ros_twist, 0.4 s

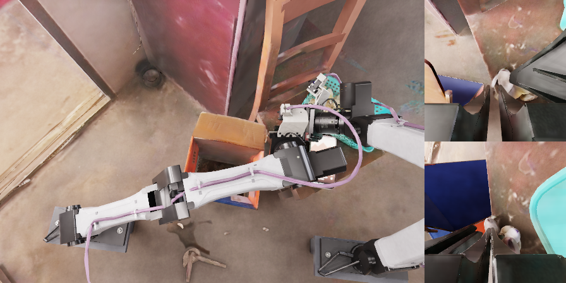R 308 -158 31, 16 80 -58, 23 -60 -77, 0. L 284 -131 40, 76 10 -64, 11 -99 -2, 10. Camera 67 -1 735, 27 7 -96, 10 -99 -4

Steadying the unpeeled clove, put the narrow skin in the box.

right_twist: {linear: {x: 0.000, y: 0.000, z: 0.000}, angular: {x: 0.00, y: 0.00, z: 0.00}}
right_gripper: {position: 0.000}
left_twist: {linear: {x: 0.001, y: 0.002, z: -0.021}, angular: {x: -0.05, y: 0.15, z: 0.00}}
left_gripper: {position: 0.010}
